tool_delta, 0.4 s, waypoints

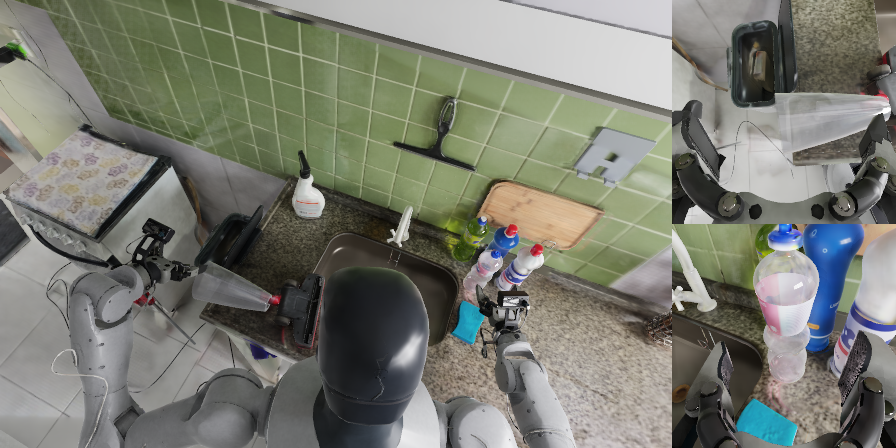R 463 997 448, -1 8 100, 100 0 1, 93. L -377 902 483, 37 60 71, 90 -3 -44, 121. Camera 1296, 1 84 55, 100 -2 0

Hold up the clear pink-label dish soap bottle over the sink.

R495498524500500500499
